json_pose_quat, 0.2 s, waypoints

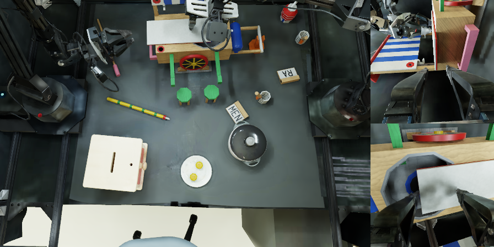R 229 -10 130, -2 24 -97, -7 97 25, 59. L 198 216 121, 28 -96 0, 1 0 -100, 28. Camera -239 26 818, 22 1 -97, 2 -100 -1
{"right": {"position": [0.229, -0.010, 0.130], "rotation": [0.008, 0.036, -0.992, -0.123], "gripper": 0.059}, "left": {"position": [0.198, 0.216, 0.121], "rotation": [0.102, -0.096, 0.700, -0.701], "gripper": 0.028}}

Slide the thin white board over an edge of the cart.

{"right": {"position": [0.228, -0.004, 0.135], "rotation": [0.004, 0.038, -0.991, -0.128], "gripper": 0.060}}
